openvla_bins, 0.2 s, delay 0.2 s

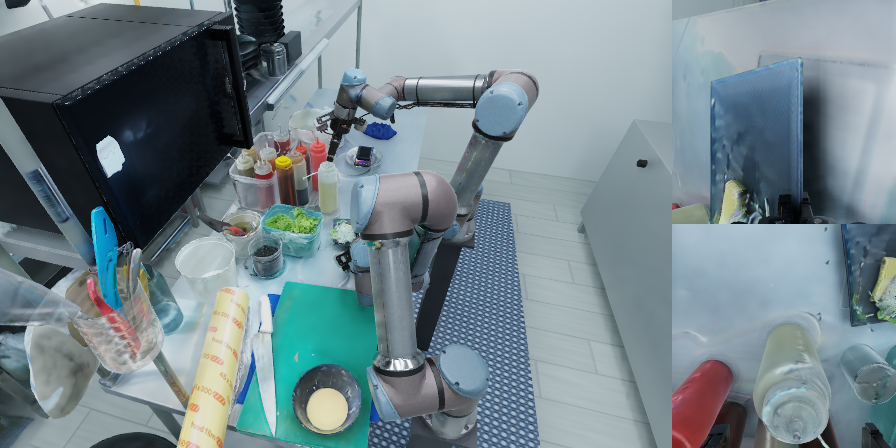R -18 -260 1404, -26 68 69, -17 67 -72, 87. L 84 74 1379, 0 -4 100, 1 100 4, 7. Camera 1023, 0 -74 -68

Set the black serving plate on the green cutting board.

128 128 128 128 128 128 255 126 144 99 128 131 131 0
